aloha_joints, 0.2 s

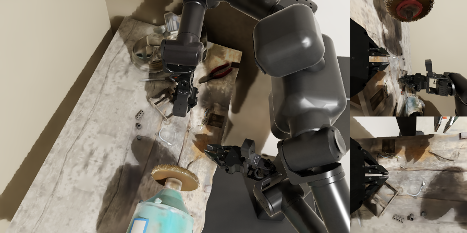R joints -94 -32 103 -117 -93 77 -4, 334 -101 63, -1 0 -100, 99 -13 -1, 5. L joints 44 53 -37 -139 10 -5 34, 236 81 78, 89 -41 -21, -42 -91 -1, 16. Camera 309 636 1149, 5 -54 -84, -100 -8 0
[0.764, 0.918, -0.647, -2.422, 0.168, -0.081, 0.600, 0.15, -1.632, -0.557, 1.802, -2.038, -1.614, 1.351, -0.066, 0.04]

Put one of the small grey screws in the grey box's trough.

[0.764, 0.918, -0.647, -2.422, 0.168, -0.081, 0.600, 0.15, -1.715, -0.603, 1.915, -2.140, -1.199, 1.250, 0.327, 0.00]
